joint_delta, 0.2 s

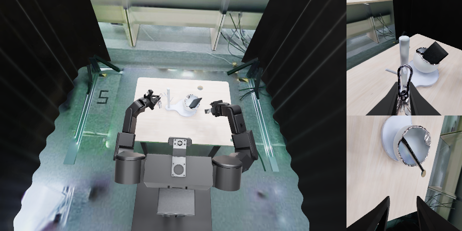R joints -35 32 17 -95 32 78 7, 513 -230 199, 55 35 -76, 75 20 63, 39. L joints 26 -18 -6 81 34 -41 -39, 551 138 229, 66 -69 -30, -72 -69 1, 16. Camera -183 31 1300, 49 0 -87, 4 -100 2

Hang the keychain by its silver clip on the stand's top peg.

R500500500500500500500501 L501508496489481499517495
